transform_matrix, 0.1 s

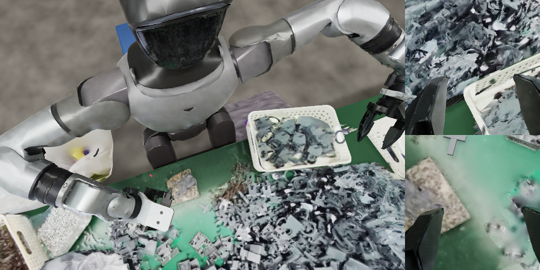R 210 -128 68, 28 45 -85, 81 -58 -4, 58. L 217 368 176, 64 -51 -58, -61 -79 2, 49. Camera 211 -34 668, -26 9 -96, 32 95 0
right matrix: 0.509 0.814 0.280 0.210 0.677 -0.580 0.453 -0.128 0.531 -0.041 -0.846 0.068; gripper: 0.058
left matrix: 0.467 -0.612 0.639 0.217 -0.345 -0.791 -0.506 0.368 0.814 0.016 -0.580 0.176; gripper: 0.049

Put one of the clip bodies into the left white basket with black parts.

right matrix: 0.541 0.767 0.346 0.223 0.632 -0.642 0.434 -0.159 0.555 -0.016 -0.832 0.069; gripper: 0.059
left matrix: 0.467 -0.613 0.637 0.218 -0.346 -0.790 -0.506 0.368 0.814 0.016 -0.581 0.176
